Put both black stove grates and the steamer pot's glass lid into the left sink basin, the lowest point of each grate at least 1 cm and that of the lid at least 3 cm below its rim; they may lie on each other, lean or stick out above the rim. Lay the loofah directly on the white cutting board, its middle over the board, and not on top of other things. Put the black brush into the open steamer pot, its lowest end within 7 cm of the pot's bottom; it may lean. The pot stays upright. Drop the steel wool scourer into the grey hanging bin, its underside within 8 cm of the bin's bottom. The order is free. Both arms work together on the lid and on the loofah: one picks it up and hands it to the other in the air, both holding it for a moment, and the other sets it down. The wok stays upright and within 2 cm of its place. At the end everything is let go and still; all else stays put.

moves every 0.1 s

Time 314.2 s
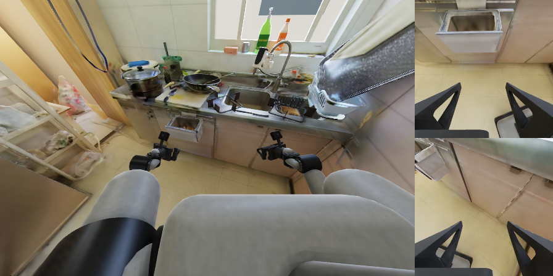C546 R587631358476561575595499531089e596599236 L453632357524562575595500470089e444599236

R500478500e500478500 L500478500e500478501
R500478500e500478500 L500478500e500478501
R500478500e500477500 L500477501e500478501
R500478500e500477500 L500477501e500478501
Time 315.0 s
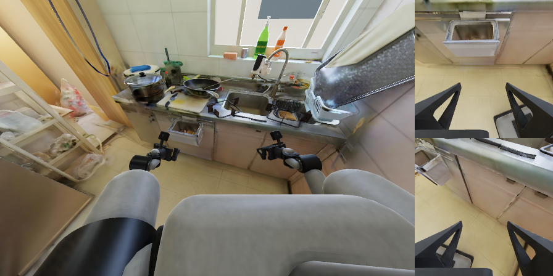C546 R583632356476561576595500530089e591601235 L449633357525562575595500469089e439600236

Re500497500 L500498500e501497500
Re500497500 L500497501e501497500
L500497501
L500498500
R501498500
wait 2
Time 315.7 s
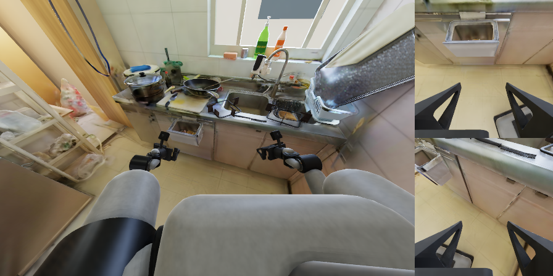C546 R583632356476561575595500530089e592600235 L449633357525562575595500469089e439600236

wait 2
R498490499498494498500 L502488501499504501500
R495481497497488496500 L504477501498509502500
R493468497496480493500 L508462503498514503500
R491463496495476492500 L509455505497516504500
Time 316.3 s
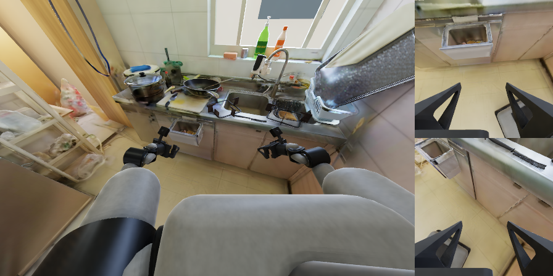C546 R581625354467567566588496548089e601593237 L451624357533565568590500457089e432595240

R492461496494475491500 L510452505497518504500
R491461495494475491500 L509451505497518504500
R491461494494475490500 L509452504497518504500
R491461494494475490500e532443522 L510452504497518504500
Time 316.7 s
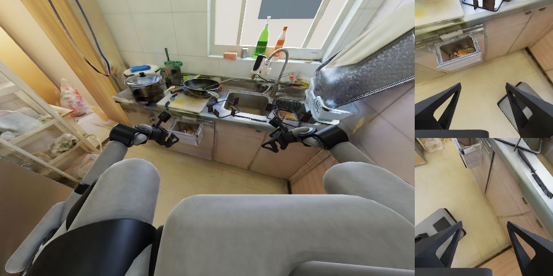C546 R577611352456577546565492575089e615575245 L456606358546570555576501435089e421582249

R491460494494474491500e527439523 L509452503497517504500e472449525
R493460495494475490500 L507452503496517504500e475445524
R496461495495476490500 L506453504496517504500
R493461494494475490500 L508453505497517504500
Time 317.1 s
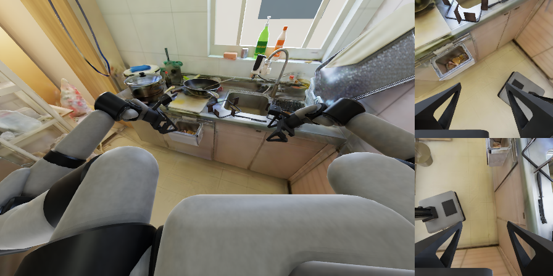C546 R573595349453585522533493594089e623553254 L459587359554575539559500419089e412563259

R494463494494476490500 L507459503498515503500
R496458497496476490500 L504464503499512503500
R497460500497480491500 L502481502499506501500
R496467500498484494500 L500492502
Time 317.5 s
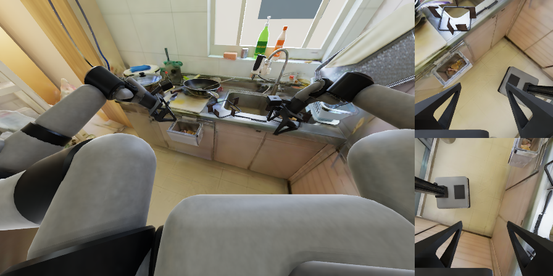C546 R571582347461592502502499600089e622539261 L461576360556577530547500412089e410551264

R495480500499491498500e497487507 L499499501
R498493500500497499500e499489502
hold
hold
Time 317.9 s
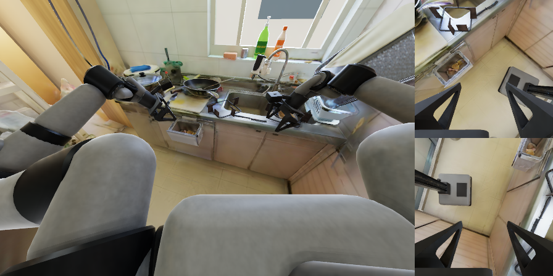C546 R570580347462593499497500600089e622537263 L461576361556577531547500412089e410550264

hold
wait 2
B505499501
B510498501
B515498501
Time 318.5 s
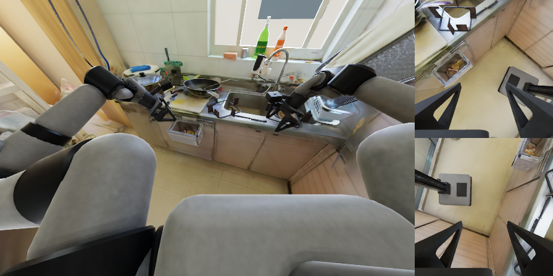C546 R570580347462593499497500600089e622537263 L461576361556577530547500412089e410551265

B518497501
B519497501
B519496501
B519496501
